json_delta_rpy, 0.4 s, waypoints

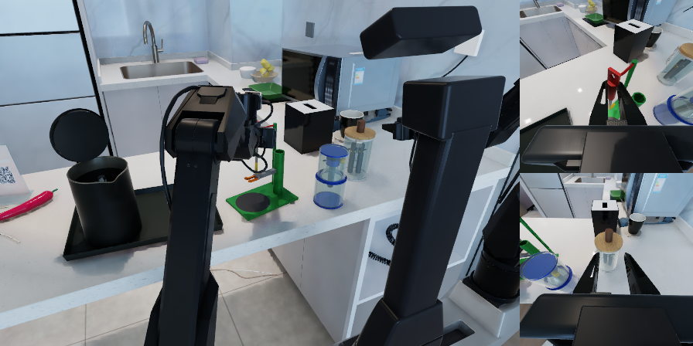R 351 -315 208, 97 0 -26, 0 -100 0, 41. L 487 14 187, 80 -53 -28, -56 -83 -2, 16. Camera -278 333 533, 80 -34 -49, -39 -92 0

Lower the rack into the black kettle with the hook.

{"right": {"position": {"x": -0.4, "y": 0.3, "z": -0.9}, "rotation": {"roll": -0.1, "pitch": -0.1, "yaw": 0.1}, "grip": 0.41}, "left": {"position": {"x": 1.9, "y": -2.6, "z": -14.3}, "rotation": {"roll": 0.3, "pitch": 1.3, "yaw": 0.1}, "grip": 0.00}}
